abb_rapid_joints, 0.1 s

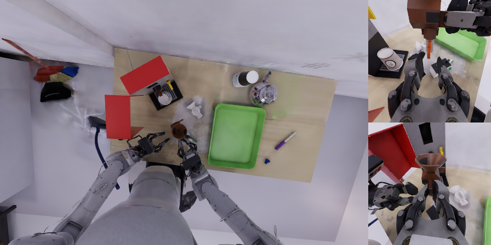R joints -118 -43 51 -121 -64 17 -23, 241 -78 222, 84 53 -14, 50 -84 -21, 8. L joints 118 -76 -68 -105 98 -28 12, 223 -6 163, 55 -80 -23, -80 -59 11, 24. Camera 435 -65 912, -18 -3 -98, 11 -99 1
T_ROB_R: MoveAbsJ [-118.4,-43.0,50.9,-120.9,-63.5,17.0,-23.0], vmax, fine, tool0;
T_ROB_R: g_MoveTo 8.3;
T_ROB_L: MoveAbsJ [118.1,-75.7,-68.1,-105.4,98.3,-27.7,12.0], vmax, fine, tool0;
T_ROB_L: g_MoveTo 24.0;

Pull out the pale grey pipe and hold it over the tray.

T_ROB_R: g_MoveTo 0.0;
T_ROB_L: MoveAbsJ [112.8,-76.9,-66.8,-102.6,97.9,-30.3,9.4], vmax, fine, tool0;
T_ROB_L: g_MoveTo 23.6;
